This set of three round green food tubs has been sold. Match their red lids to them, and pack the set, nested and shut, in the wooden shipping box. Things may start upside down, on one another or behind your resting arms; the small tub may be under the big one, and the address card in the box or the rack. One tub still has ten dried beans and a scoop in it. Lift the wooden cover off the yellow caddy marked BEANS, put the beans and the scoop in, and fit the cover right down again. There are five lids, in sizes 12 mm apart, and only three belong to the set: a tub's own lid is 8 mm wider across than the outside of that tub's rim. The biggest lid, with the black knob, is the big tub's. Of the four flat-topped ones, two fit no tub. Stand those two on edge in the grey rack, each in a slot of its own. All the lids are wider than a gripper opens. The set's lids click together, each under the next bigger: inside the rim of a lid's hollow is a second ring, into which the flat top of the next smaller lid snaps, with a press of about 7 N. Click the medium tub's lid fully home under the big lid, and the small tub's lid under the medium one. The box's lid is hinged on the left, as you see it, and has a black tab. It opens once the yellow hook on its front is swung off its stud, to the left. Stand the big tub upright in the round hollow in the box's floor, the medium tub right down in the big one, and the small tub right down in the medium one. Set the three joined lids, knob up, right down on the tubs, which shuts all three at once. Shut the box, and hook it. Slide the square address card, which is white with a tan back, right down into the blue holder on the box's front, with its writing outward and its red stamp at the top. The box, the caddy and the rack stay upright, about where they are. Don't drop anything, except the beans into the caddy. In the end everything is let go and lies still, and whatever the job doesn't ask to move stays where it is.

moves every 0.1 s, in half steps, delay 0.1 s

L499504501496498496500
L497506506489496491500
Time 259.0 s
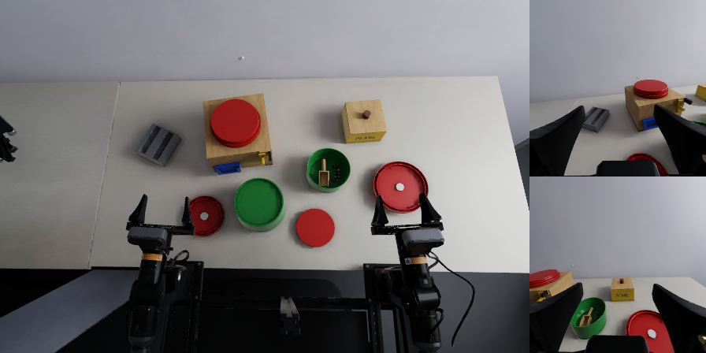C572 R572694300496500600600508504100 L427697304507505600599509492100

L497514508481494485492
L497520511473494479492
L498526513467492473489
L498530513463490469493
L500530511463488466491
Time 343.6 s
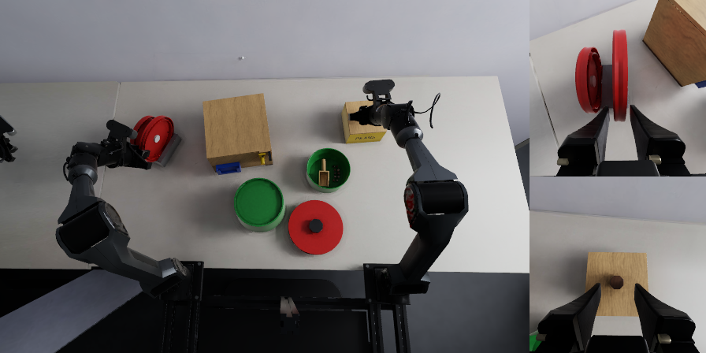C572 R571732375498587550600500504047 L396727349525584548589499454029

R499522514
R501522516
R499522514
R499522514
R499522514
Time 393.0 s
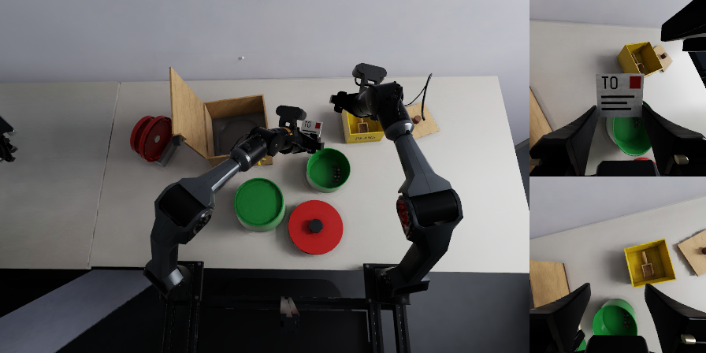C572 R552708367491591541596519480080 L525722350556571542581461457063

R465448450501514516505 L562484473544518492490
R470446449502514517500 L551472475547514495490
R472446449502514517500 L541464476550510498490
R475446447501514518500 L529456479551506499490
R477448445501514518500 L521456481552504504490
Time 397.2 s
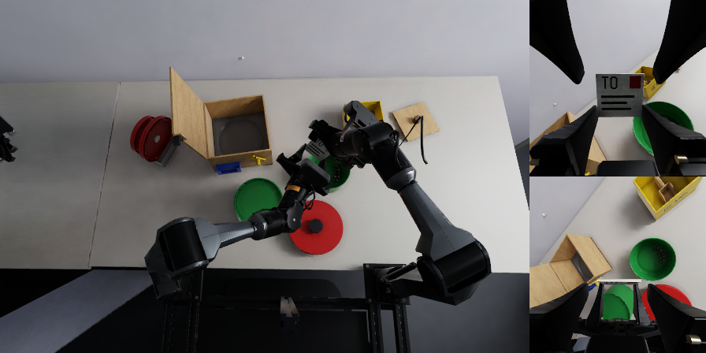C572 R529698335473590534575542449084 L523708335541529586576542450063

R500514508
R498516510
R497516508
R500510506
R503504503
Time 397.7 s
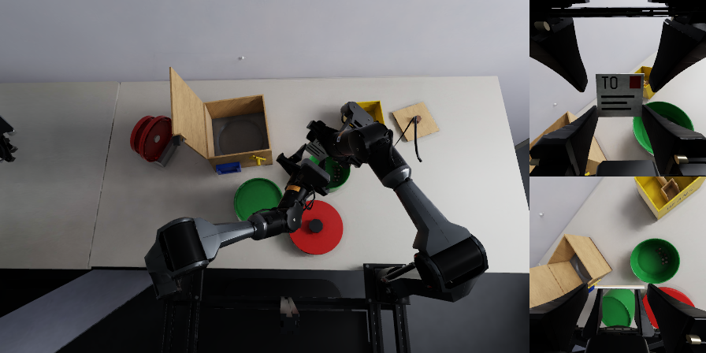C572 R528701336473590534575542449084 L523708335541529586576542450063

R504500502
R504500502
R504500502
hold
R503500500501502499460
R503498500503502500460
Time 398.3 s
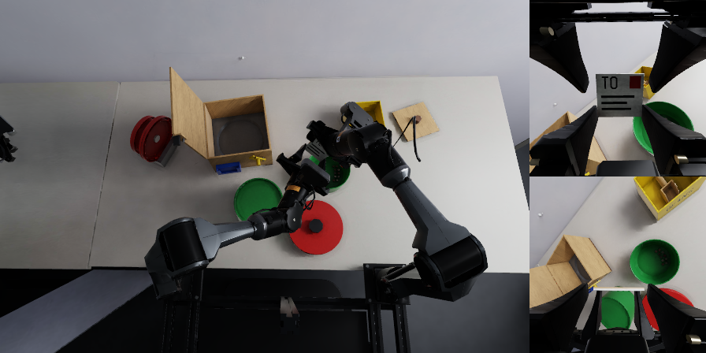C572 R529702337474590534575541449077 L523708335541529586576542450063

R501498501503500500460
R501496501503500500460
R501496501503500500460
R501496501503500500460
R501496501
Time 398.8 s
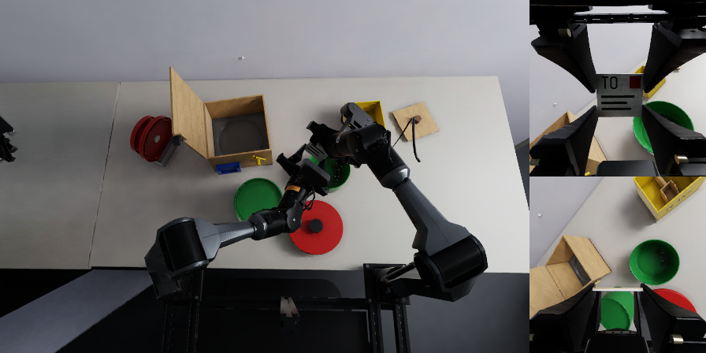C572 R529702336474590535575542449062 L523708335541529586575542450063

hold
hold
hold
L501500501500500500514
L501500501500500500514
L500500500500500500511
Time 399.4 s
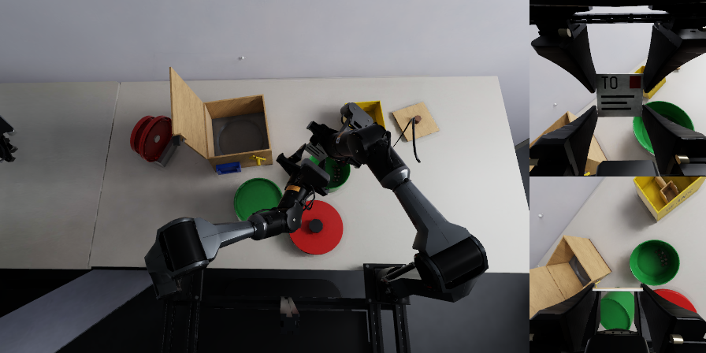C572 R529702337474590535575542449062 L523708335541529586575542450069

hold
hold
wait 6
L494494484
L487488468
L469478466495500494500
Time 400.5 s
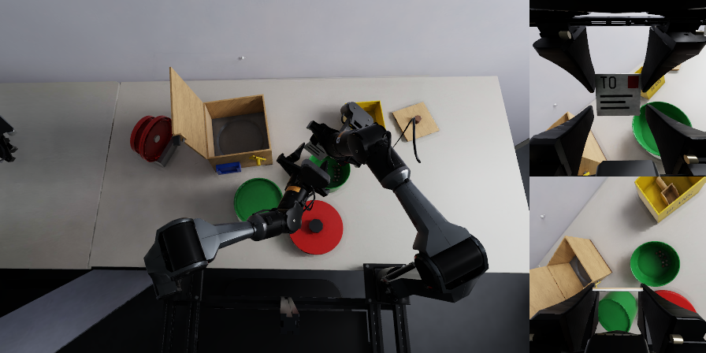C572 R529702337474590536576542450062 L524707334542529586575542449075

L452472471489500488500
L438470500482502481500
L435474521475504476500
L448488526478504482500
L444492522478504482500
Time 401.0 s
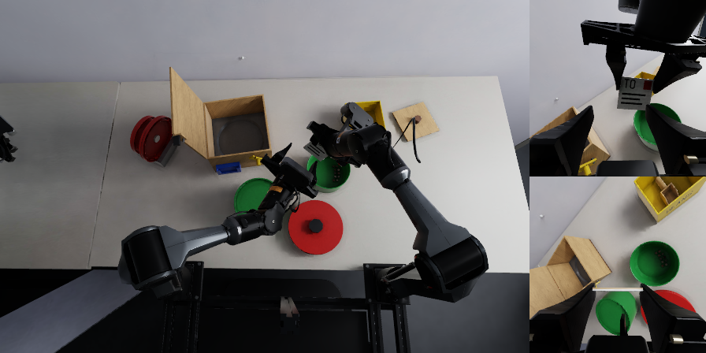C572 R529702337474590536576542450062 L514699332546530584580528446075

L436492519478504482500
L434494514477504483500
R490500501500498497490 L426496508475502485500
R480502505500494494490 L422500501475500488500
R471502507500492494490 L415504497475500488500
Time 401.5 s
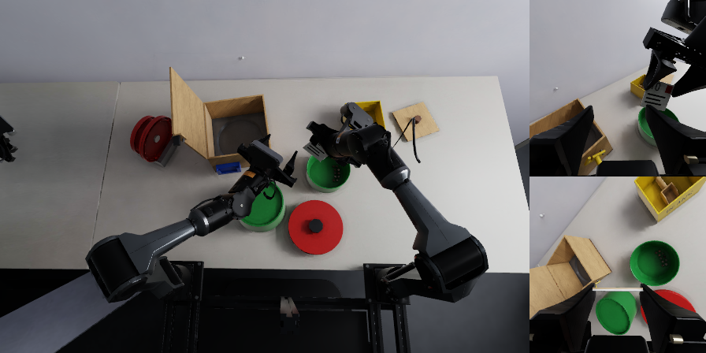C572 R528701336474590536576542451062 L500694336551534579582509443075

R461510511500490492490 L414510489475498490500
R454514512500486489490 L414516484473496492500
R447516513501484486490 L414520481473494495500
R437518512502482485490 L413524477473492498500
R429520511504482483490 L415528472475490499500
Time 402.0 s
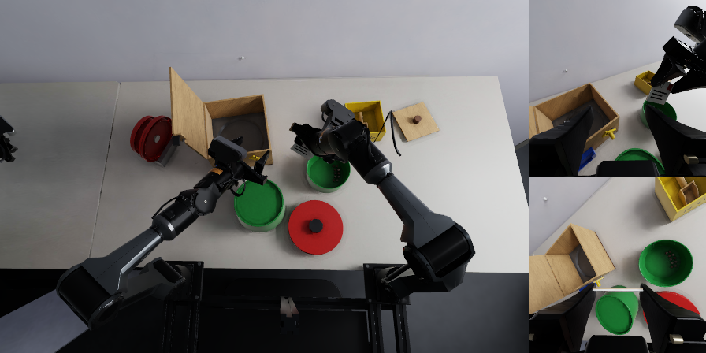C572 R519702338475591534584538460062 L482693335551541575584494446075

R425520510505482482490 L415530470474490502500
R422522507505482482490 L416530468476486503500
R422522501505482482490 L415530470477482505500
R422524498506482483490 L412532470477480505500
R422526495508484482490 L409530472479478506500
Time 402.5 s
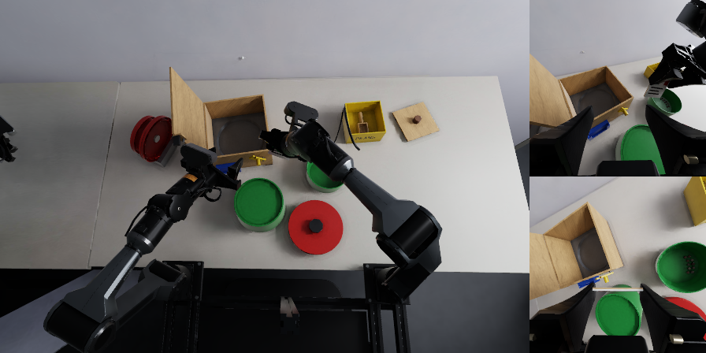C572 R502705338480592534593529475062 L465696330544551574589487456075

R424526494509484483490 L410526474480478508500
R425526493509486483490 L412522475483476508500
R424528494512486484490 L409520478487474509500
R424532494515486484490 L410516479487472509500
R427534494515486484490 L414514481490472509500
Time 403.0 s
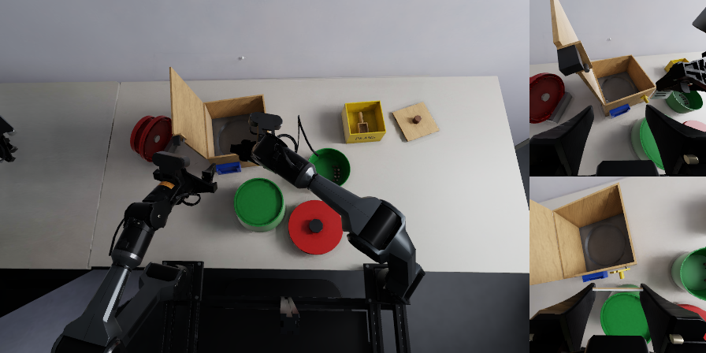C572 R485710336485591538598520490062 L446697326528559576596489474075

R428536498518488484490 L413510479490470509500
R429538506520488484490 L410508477491468511500
R437536509520490484490 L420508476490472509500
R447534511522492485490 L426506476491472508500
R457530512520494487490 L434504476493474507500
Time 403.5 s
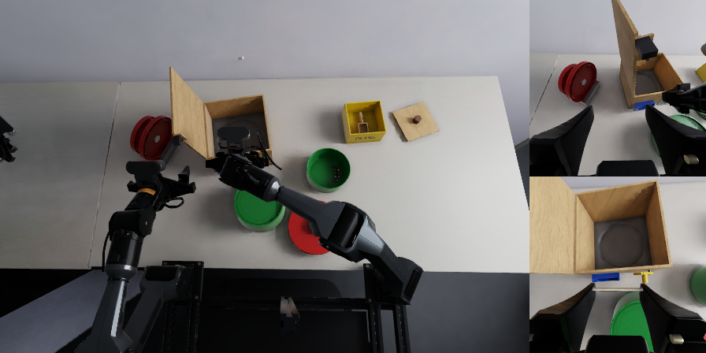C572 R469717335490588547599510504062 L429697322508563577600495494075

R464526514519496488490 L441502478494476505500
R471522513517496489490 L450502481494480505500
R483516511512500492490 L468502486496488504500
R488518508509500495490 L475502488496490501500
R491520508507502496490 L476502489496490501500
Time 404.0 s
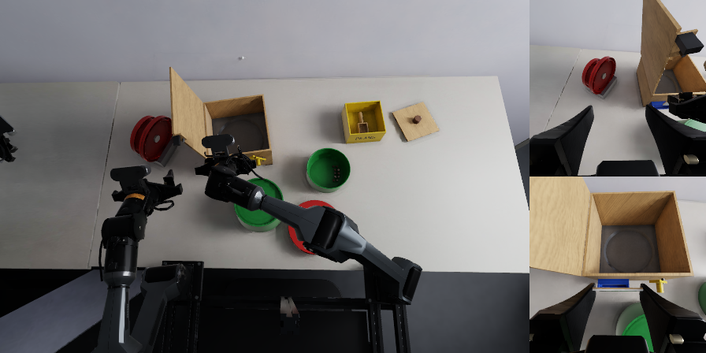C572 R462721336493583555600502509062 L419697319495564576600499508075

R493522507507502496490 L478502488496490501500
R490522507507500496490 L479502489497492503500
R490520507507500499490 L479502489497492503500
R488518508507500499490 L479502489497492503500
R487518507507500499490 L481504488494492503500
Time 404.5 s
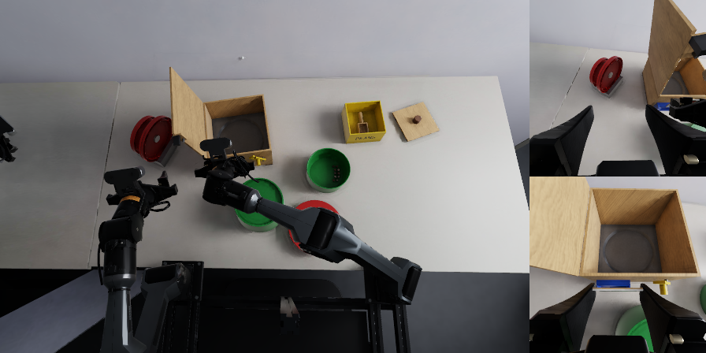C572 R461725337496581558600499509062 L415696317490564576599501513075

R490516507506498500490 L486504491496494501500
R491510505 L492504494494496500500
R494504505 L496504496
R497504506 L496504496
R498504504 L496506496
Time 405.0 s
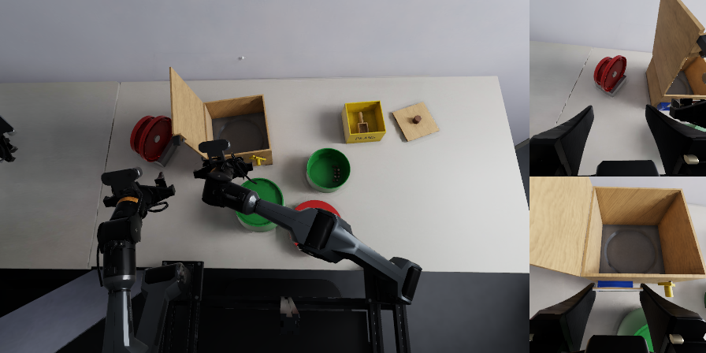C572 R460727337495581559599499510062 L413696317487565575599502515075

R498502504 L497506497
R498502504 L497504497
hold
hold
hold
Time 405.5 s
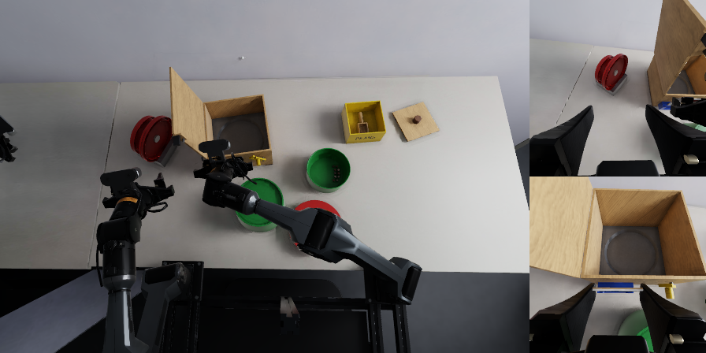C572 R460727338495580560599499510062 L413696316487566574599502516075

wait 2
R500502497493500501490
R503502494489500502490
R503502492481500506490
R507500493476500506490
R510496496477500508490
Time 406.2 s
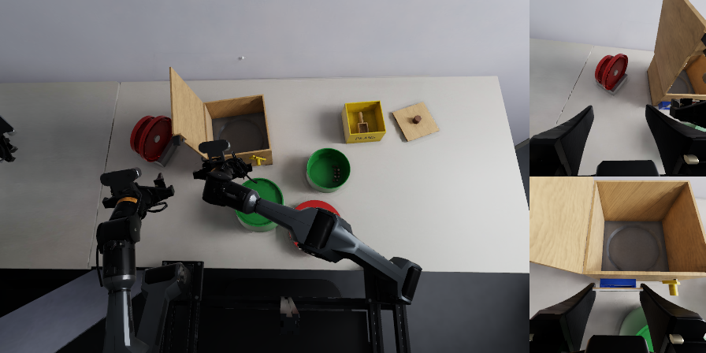C572 R459728336492583555599502511062 L413696316487566574599502516075

R510496496480500505490
R507504496487500501490
R506504497493500501490
R501508499
R503506500
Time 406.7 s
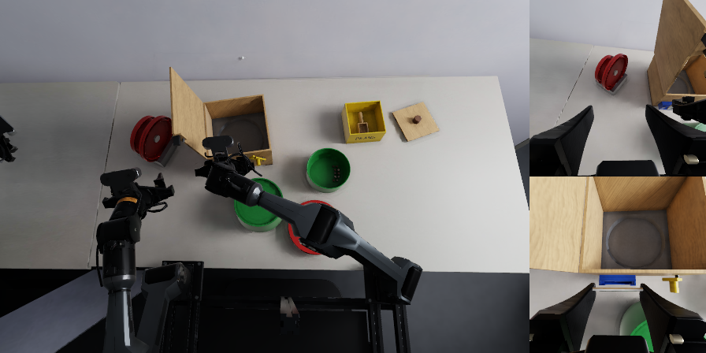C572 R460729336491588547599505510062 L413696316487566574599502516075

hold
hold
hold
R500498503503502500490
R498494504509502498490
R497490506516502496490
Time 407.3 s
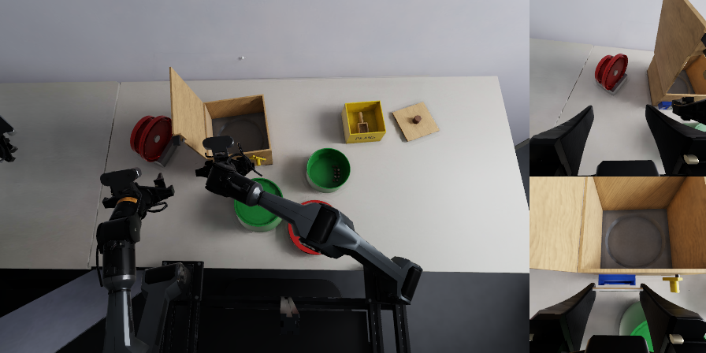C572 R461729336491587548599505509062 L413696316487566574599502516075

R497490508520502495490
R493496504519500494490
R493498504517500495490
R494504503513500496490
R494510503509500498490
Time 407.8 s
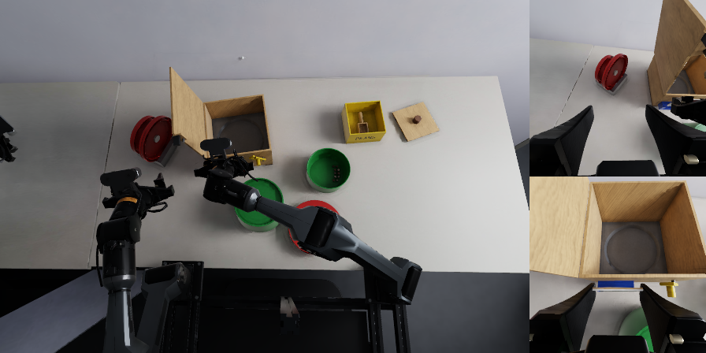C572 R460728338494582557600501509062 L413696316487566574599502516075

R496510501
R497506500
R499504499
hold
hold
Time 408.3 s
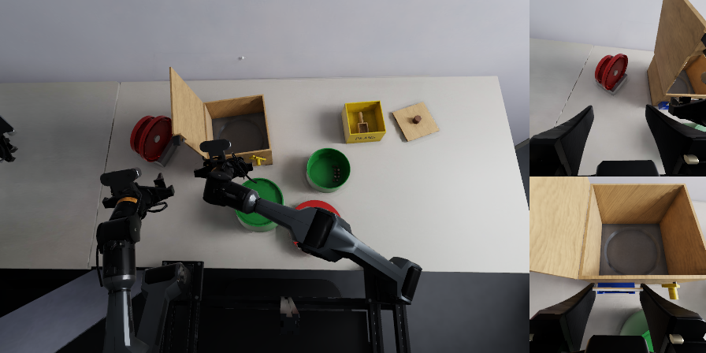C572 R460729338495581559600500509062 L413696316487566574599502516075

hold
hold
hold
hold
hold
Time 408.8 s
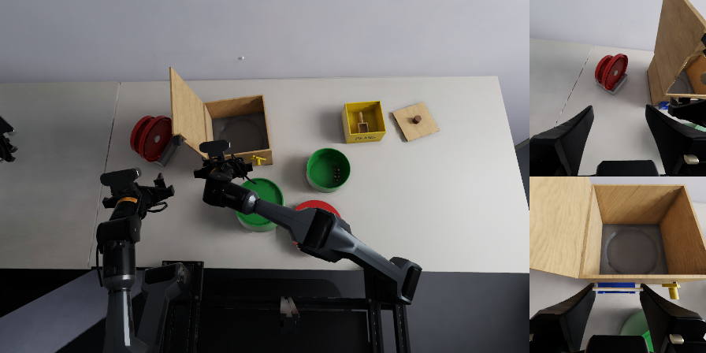C572 R459729338495580559600500509062 L413696316487566574599502516075

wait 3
R499502499
R496504496501500499490
R496504496
R497502497
hold
R500496500
R500496500
